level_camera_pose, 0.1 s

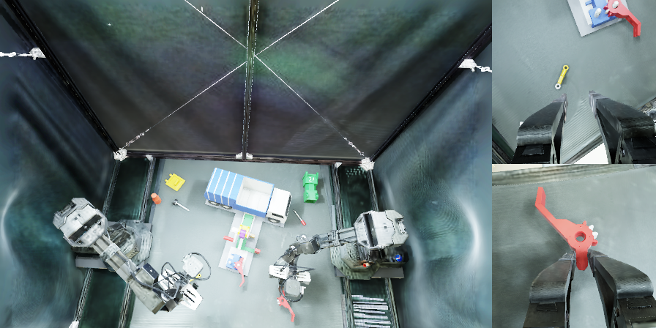R 181 1202 50, -15 73 -66, -98 -5 16, 11. L -153 1070 80, 25 91 32, 81 -2 -58, 23. Camera 1257, 3 90 44, 100 -3 0
R545800262485573434402495516011 L462768270525591532581498442023

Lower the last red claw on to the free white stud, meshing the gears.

R544796262478578441403479508000 L466762267538584540573500432022
